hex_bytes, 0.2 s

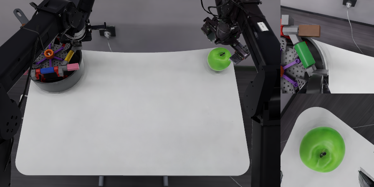R 277 730 499, 17 98 13, 59 0 -80, 87. L -183 666 502, -18 87 46, 98 9 20, 12. Camera 841, 1 91 42, 100 -2 0

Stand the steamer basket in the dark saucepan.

8008008008008008000027D7808843800800800FFF
